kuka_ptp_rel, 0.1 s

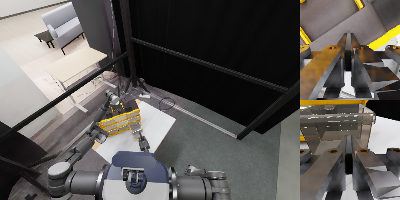R joints -82 96 33 -74 -69 35 80, 523 74 74, 90 36 -26, 37 -93 -1, 0. L joints -143 -93 123 -88 -23 123 -35, 610 261 332, 21 -3 -98, -12 -99 0, 0. Camera -101 -67 1355, 65 4 -76, 5 -100 0

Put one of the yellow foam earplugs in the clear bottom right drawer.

R: PTP_REL {A1 -0.04, A2 -1.40, A3 -0.34, A4 -2.17, A5 3.11, A6 0.28, A7 -2.60}
